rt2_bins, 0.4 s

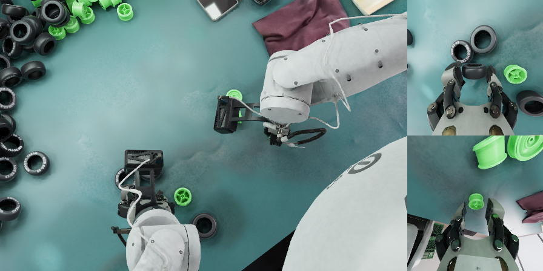R 285 -110 24, -2 -6 -100, 71 -71 3, 46. L 328 196 24, 52 -7 -85, -51 -83 -25, 51. Camera 142 180 961, 23 -16 -96, -58 -81 0

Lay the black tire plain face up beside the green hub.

0 128 133 153 153 138 123 153 128 128 137 125 126 127 168
